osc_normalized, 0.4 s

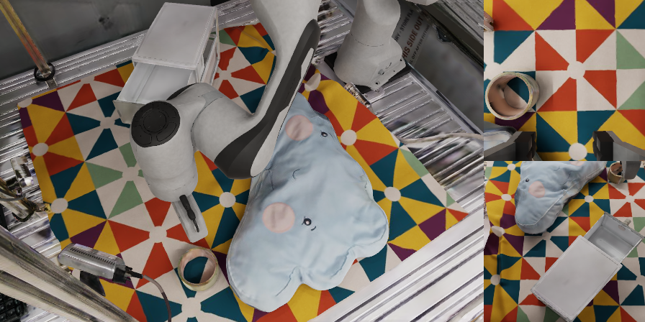R 666 222 175, 1 -2 -100, -1 -100 2, 45. Camera 706 544 869, -25 -44 -87, -88 48 1

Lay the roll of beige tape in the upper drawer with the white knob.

[0.022, 0.213, -0.185, 0.000, -0.001, -0.097, -0.18]
